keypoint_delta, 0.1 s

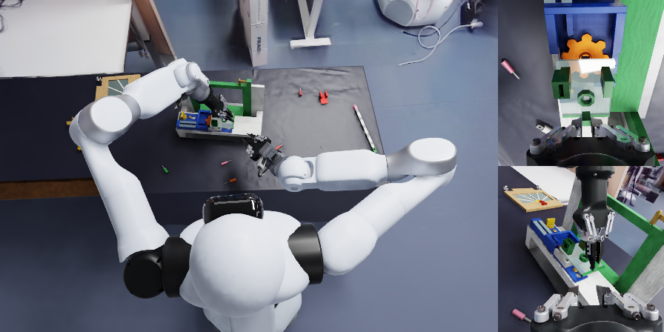R -24 993 467, -50 54 68, 65 -29 70, 25. L -81 1044 574, 49 87 -5, 8 1 100, 12. Camera 1167, -1 94 34, 100 1 0

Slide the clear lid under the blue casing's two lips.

R500500500497501497503499503 L500503500497500487499500511
